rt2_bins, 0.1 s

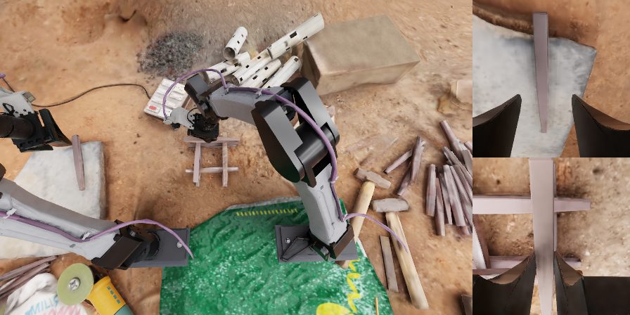R 353 94 95, 0 44 -90, 100 0 -1, 19. L 311 570 162, 38 12 -92, 32 -95 1, 55. Camera 51 -1 676, 36 -2 -93, -3 -100 1

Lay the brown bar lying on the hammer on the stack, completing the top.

0 128 129 125 122 127 128 255 126 129 123 127 131 129 94
